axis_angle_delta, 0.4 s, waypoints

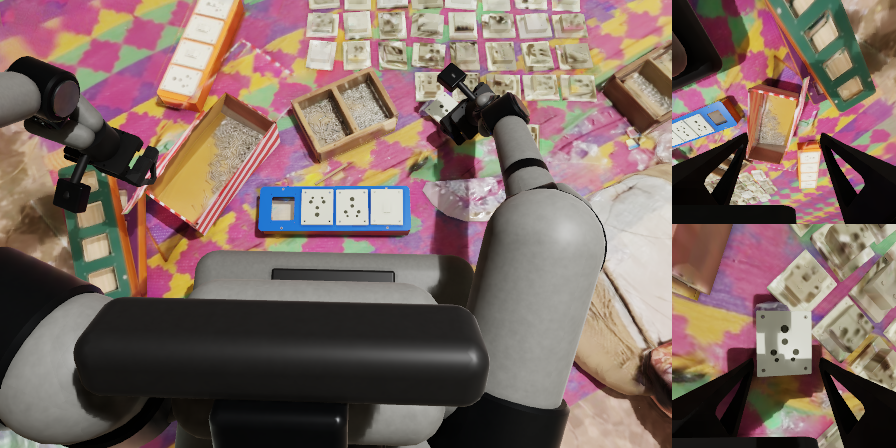R 537 -259 29, 37 24 -90, 70 -71 10, 80. L 314 347 240, 0 0 -100, 35 94 0, 89. Camera -10 -31 986, 30 3 -95, 2 -100 -3

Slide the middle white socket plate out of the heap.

right position: 0.5 0.5 -1.0; rotation: 0.62 0.37 0.69 0.2; gripper: 7.9
left position: 0.0 0.0 0.0; gripper: 9.0
